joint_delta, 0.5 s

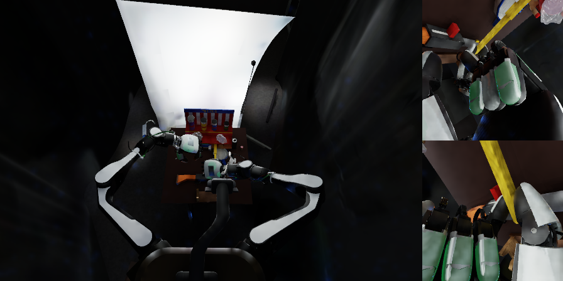R joints -29 -62 54 -83 22 -37, 389 -46 52, -11 2 -99, -5 -100 -1, 10, tips 48 89 64, 47 55 69, 21 76 6, 35 74 -11, 48 72 -25. L joints 12 -73 90 108 -60 -31, 427 79 107, -55 -13 -83, 22 -98 1, 27, tips 31 -97 73, 31 -43 75, 20 -73 13, 36 -71 1, 49 -73 -16. Camera -101 -20 1123, 54 0 -84, 0 -100 1

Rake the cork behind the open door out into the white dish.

R492527438528463473490t500500500i500500500 L500500500500500500505t500501500i500499500
